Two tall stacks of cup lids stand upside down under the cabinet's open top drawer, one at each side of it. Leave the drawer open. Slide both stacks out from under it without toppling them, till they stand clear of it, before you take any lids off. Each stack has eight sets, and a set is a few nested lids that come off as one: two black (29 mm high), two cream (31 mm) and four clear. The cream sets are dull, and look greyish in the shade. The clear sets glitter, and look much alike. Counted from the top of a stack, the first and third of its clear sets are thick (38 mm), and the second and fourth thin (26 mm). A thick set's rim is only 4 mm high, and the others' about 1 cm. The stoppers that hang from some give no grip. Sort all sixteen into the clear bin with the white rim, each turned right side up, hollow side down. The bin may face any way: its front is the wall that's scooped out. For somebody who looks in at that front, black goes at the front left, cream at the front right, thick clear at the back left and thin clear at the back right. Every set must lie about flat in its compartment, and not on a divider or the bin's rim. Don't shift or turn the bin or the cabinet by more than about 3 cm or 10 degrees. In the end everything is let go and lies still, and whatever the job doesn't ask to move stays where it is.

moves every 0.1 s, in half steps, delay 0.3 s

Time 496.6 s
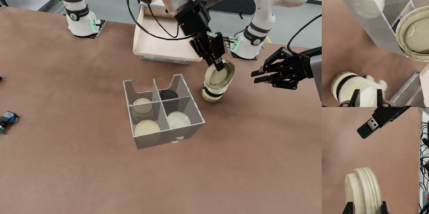C554 R543570337560574468507456410037e426502443 L583582347452582532426443535024e645483434

R356530525596596499490 L529550640460486437500
R360528523593598502490 L526540604465488449500
R364526523587600508490 L521522556477494468500
R371524520581600511490 L520508520484496479500
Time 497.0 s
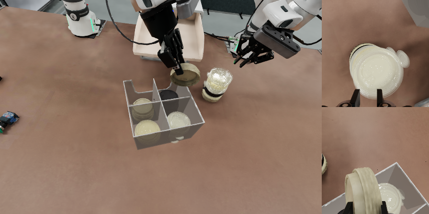C554 R518577340547587484460505409037e419495445 L584592376486598511408483535024e646474461

R397518518567586510490 L516498497491500489500
R421512511555572509490 L511494485493500493500
R461502508537548505490 L507494485495500492500
R490496503522528500490 L507494485495500492500
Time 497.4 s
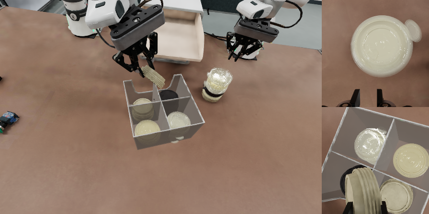C554 R493583342534594500418530451037e416493446 L585595385497600502405497532025e647474471

R514492501512512495490 L507494485495502494500
R524492500507504493490 L505494487496502496500
R526492498505500491490 L501494490
R528492495503498492490 L499494492
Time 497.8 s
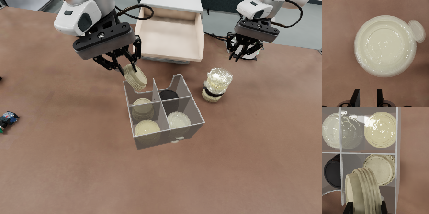C554 R484584343530595507408531475037e414493445 L586595384499600501405498532025e647474472

R528492495503498492490 L498494496
R528492495503498492490 L498496498
R526494496503498492490
R522500494501496494490
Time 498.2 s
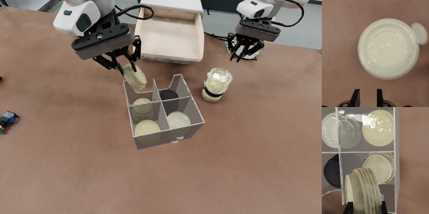C554 R484584343530595507408531476037e414494445 L586594383500600500406500533025e647474472

R514504497
R510504497
R504502500
hold
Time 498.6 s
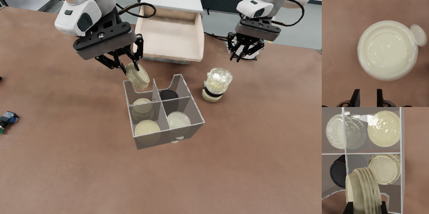C554 R487583343533594509409534477036e415494444 L586594383500600499406500533025e647474472

R498496502
R498496504
R496496504
R496498504
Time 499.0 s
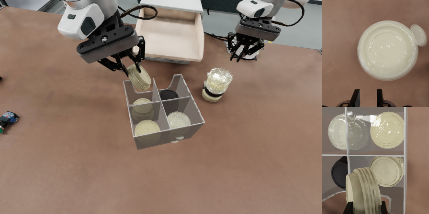C554 R488583342533594509409534475036e415495443 L586594383500600499406500533025e647474472

R496498504
R496498504
R496498504
R496498504
R496498504
R496498504
R496498504
R496498504
R496500504
R496502502
R496502502
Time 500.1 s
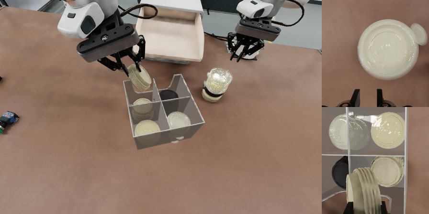C554 R488583343533594509409534475036e415495443 L586594383500600500406500533025e647474472

hold
hold
hold
hold
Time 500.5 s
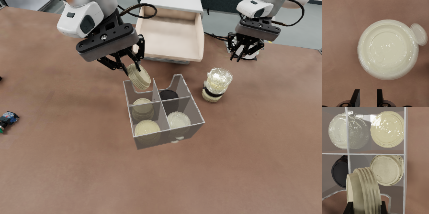C554 R487583343533594509409534475036e415495444 L586594383500600500406500533025e647474472

hold
R504510498 L499506490
R506520497500502496490 L498512482
R510550497501502492490 L496530456
R516576495501500488490 L494548430
R517596492503500488490 L488562419
R521608488503500486490 L482574415
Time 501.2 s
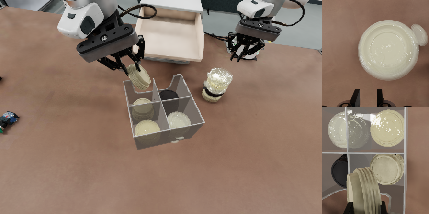C554 R488585344534594509410535476036e415495443 L587594382500600500405500533025e646474470

R521598486503500488490 L480576436
R521584484501500492490 L482572453
R519564484 L483560471
R519548484 L486548481
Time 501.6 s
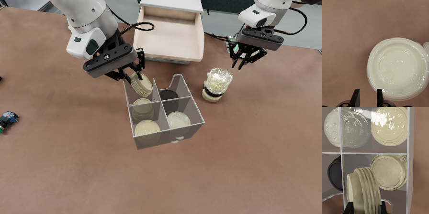C554 R489598345540591511412542476036e415497441 L587600373500600499405501533025e644474462

R517534486 L491534485
R515526487 L491524487
R513520485 L493518487
R511516485 L493518487
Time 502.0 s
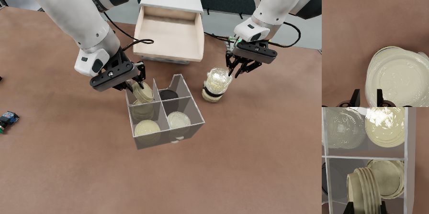C554 R490606344541590512413543476036e416500438 L586606371500600501406500533025e642475455

R511514485 L493518489498500500476
R511512485 L493518489498500500476
R511512485498502496514 L493518491500500500477
R511512487500502498508 L493516495500500500494
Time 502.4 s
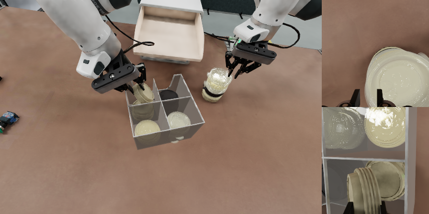C554 R491607344541590512413543476035e416501437 L586606370500600500406500533023e642476454

R507510489500500498508 L496512496
R507504491 L496510500
R503492492 L496510502
R497484494 L498508504
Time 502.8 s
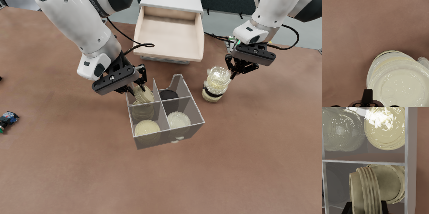C554 R491608344542590511413544477045e416502437 L586607369500600499406500533001e641476453

R490464497 L498500504
R482448502500500502500 L498494504
R481418508500500504500 L498480504
R481392516501500508500 L499466506
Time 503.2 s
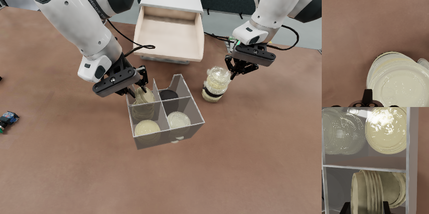C554 R492607342543590510413544476043e416502436 L586607368500600499406500533000e641476452

R510384523502506500500 L499434508
R534388525501510494500 L501406510
R581396529504516478500 L505386508503498506500
R624400533507522463500 L507374507503496512500
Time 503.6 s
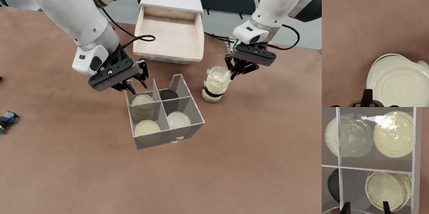C554 R493596340545589509414546476043e415500438 L585606368500600499406500533001e641476453

R651400530506526455533 L510382497505492530500
R661398527508526451533 L513394487506490546500
R665396529509526449533 L519400466510486565500
R667392527509526447520 L522402452513482577500
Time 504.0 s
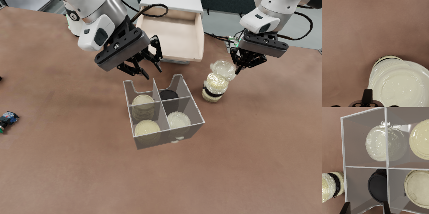C554 R510579342561579506423561483044e415497441 L585593364497600499405497530001e643475456

R667394521509522447507 L521398442516480585500
R668398517509520447500 L514394436516480587500
R654420510508516453500 L503400442515484581500
R639438503506512459500 L493410442515488573500
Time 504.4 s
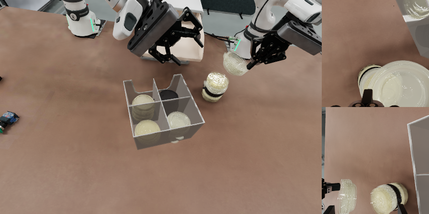C554 R537562346582557499443582495077e418497442 L589581355463593503409463518001e647474459

R614470497504508474500 L482434457509494553500
R598492493503504484500 L475450468506500540500
R589510490501502492500 L470460483500502526500
R590518492 L469462495498504520500
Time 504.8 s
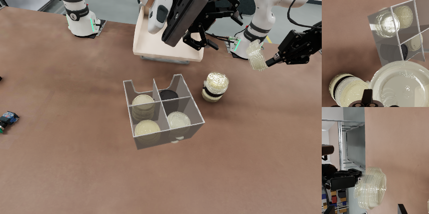C554 R558551349592538494462593502077e424502441 L593571347434575504425434504001e650475455

R584522492 L474462500497504516500
R578524495 L476462504495504514500
R558518495 L476464504495504514500
R542512498 L478464506495504514500
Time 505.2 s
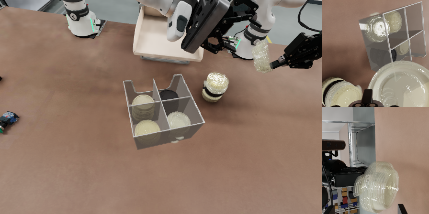C554 R569552348594533494467594504077e430510438 L593570344430572506428430502001e650476451

R526506500497500506500 L482470506497502512500
R516502503497500506500 L490478505499502508500
R511502505497500506500 L497486506
R509502507497500508500 L501492506
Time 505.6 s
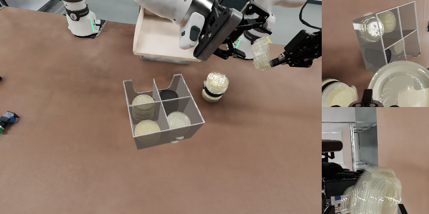C554 R575555346595532494469595504077e435517436 L590568344427568506432427504001e650476451

R509504509499500508500 L502494504
R509506511499500508500 L502496504
R509504509499500506500 L502498504
R507504507 L500498504
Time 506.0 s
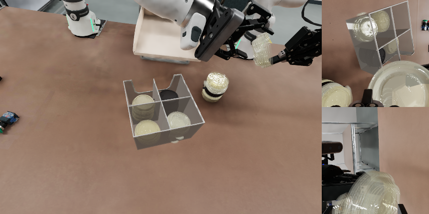C554 R576554346595532493468595504077e436518436 L589566344426567506433426505001e650476451

R502502504 L500500504
L500502504
R496500496 L500504504
R496500498 L500504504
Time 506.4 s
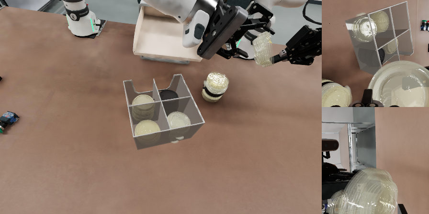C554 R577555347594534493466594503077e437518437 L590565344426567506434425505001e650476451

L500504504
hold
hold
hold
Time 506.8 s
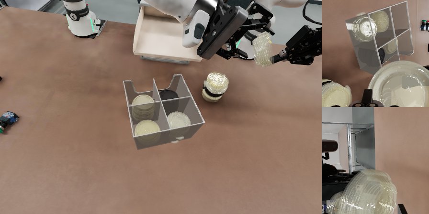C554 R577555347594535493466594503077e437518437 L590566344426567506434425505001e650475451

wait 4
R500498504
R501496506
R503494506
R503494508
R503494508500498500460
R503494506500498500460
R501494506500500500460
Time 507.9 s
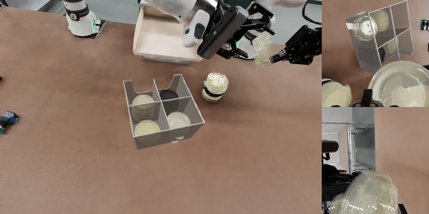C554 R577555347594534493466594503077e437518437 L590566345426567506434425505001e650475452

R500494504500500500460
R501496506500500500460
R503496506500498500460
R503496506500498500460 L498502502500500500524
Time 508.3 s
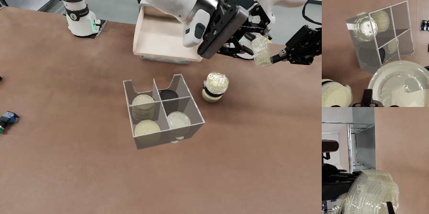C554 R577555347594534493466594503050e437518437 L590566344426567506433426505001e650475452

R503496506500498500460 L498502502500500500524
R503496506 L500498502500500500522
R503496506500500500460 L500496502500500500509
R500496504498500500460 L518480500
